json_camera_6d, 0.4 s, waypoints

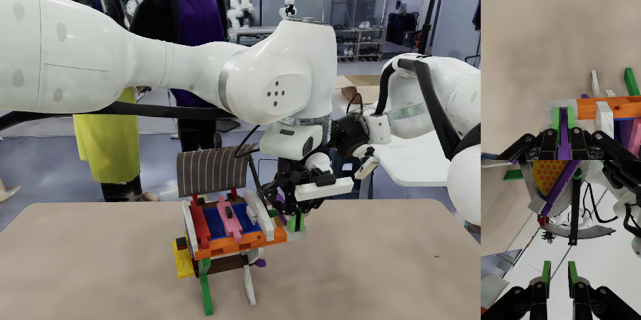R 123 -18 796, -89 35 -30, 8 -53 -85, 25. L 100 114 646, 1 90 44, -96 13 -23, 10. Camera 567, -2 -90 -44
{"right": {"position": [0.123, -0.018, 0.796], "rotation": [0.450, 0.778, -0.438, 0.083, -0.525, -0.847], "gripper": 0.025}, "left": {"position": [0.100, 0.114, 0.646], "rotation": [0.263, 0.418, -0.870, -0.965, 0.127, -0.230], "gripper": 0.010}}

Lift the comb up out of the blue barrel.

{"right": {"position": [0.123, -0.018, 0.796], "rotation": [0.451, 0.778, -0.438, 0.084, -0.525, -0.847], "gripper": 0.024}, "left": {"position": [0.099, 0.113, 0.646], "rotation": [0.266, 0.418, -0.869, -0.964, 0.129, -0.233], "gripper": 0.023}}
